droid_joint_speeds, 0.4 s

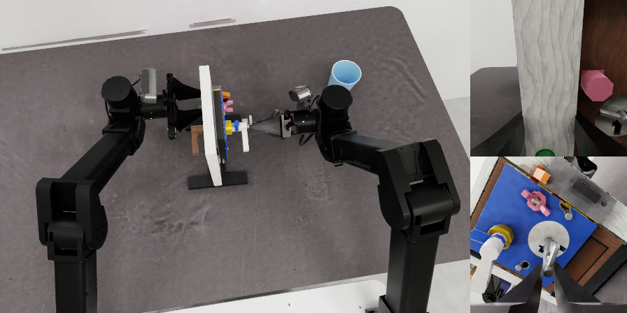R joints 6 132 74 55 -82 52, 450 -86 118, 5 100 -1, 55 -3 -84, 9. L joints -13 151 111 41 81 0, 528 21 126, -4 -100 1, -100 4 -1, 43. Camera 149 -6 747, 35 -4 -94, -14 -99 -1

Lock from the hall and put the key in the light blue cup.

[0.00, 0.01, 0.01, 0.00, -0.02, 1.98, 1.00, 0.00, 0.00, 0.00, 0.00, 0.00, 0.00, 1.00]
